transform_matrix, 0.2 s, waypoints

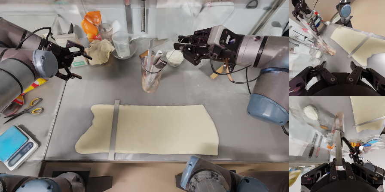R 446 -113 404, 53 77 -35, -84 53 -10, 28. L 460 242 251, 5 -69 -72, -65 53 -55, 87. Camera 74 5 753, 46 -1 -89, 0 -100 1
right matrix: -0.113 -0.843 0.527 0.446 -0.350 0.530 0.773 -0.113 -0.930 -0.096 -0.355 0.404; gripper: 0.028
left matrix: -0.762 -0.646 0.046 0.460 -0.490 0.528 -0.693 0.242 0.423 -0.551 -0.719 0.251; gripper: 0.087

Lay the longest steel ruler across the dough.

right matrix: -0.108 -0.842 0.529 0.440 -0.351 0.530 0.772 -0.118 -0.930 -0.103 -0.353 0.428; gripper: 0.000
left matrix: -0.761 -0.647 0.047 0.460 -0.490 0.527 -0.694 0.242 0.424 -0.551 -0.719 0.251; gripper: 0.088
